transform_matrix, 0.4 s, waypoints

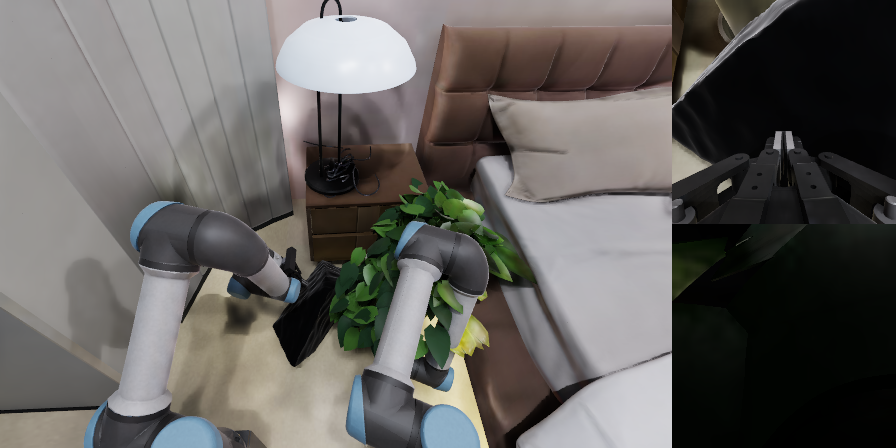R 467 -75 70, 47 74 -47, 81 -58 -10, 1. L 564 69 132, -1 -59 -81, -100 4 -1, 1. Camera -105 -23 1187, 68 -3 -73, -4 -100 0
right matrix: 0.347 0.810 0.472 0.467 0.337 -0.577 0.744 -0.075 0.875 -0.099 -0.474 0.070; gripper: 0.001
left matrix: -0.038 -0.999 -0.013 0.564 -0.805 0.038 -0.592 0.069 0.592 -0.012 -0.806 0.132; gripper: 0.001

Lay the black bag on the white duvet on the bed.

right matrix: 0.342 0.812 0.473 0.471 0.341 -0.577 0.743 -0.070 0.876 -0.092 -0.474 0.074; gripper: 0.000
left matrix: -0.034 -0.999 -0.019 0.558 -0.806 0.038 -0.590 0.065 0.591 -0.004 -0.807 0.125; gripper: 0.000
